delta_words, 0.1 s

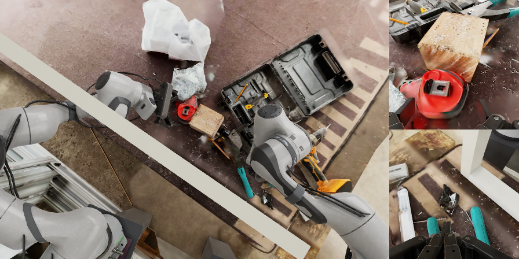R 256 1180 17, 12 83 -54, -98 1 -20, 0. L -55 1224 271, 67 72 -15, -20 -2 -98, 88. Camera 1257, 0 99 17, 100 0 0

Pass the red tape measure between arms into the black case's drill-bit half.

R tipaway 0 L right 4 down 7 away 4 tipaway 1
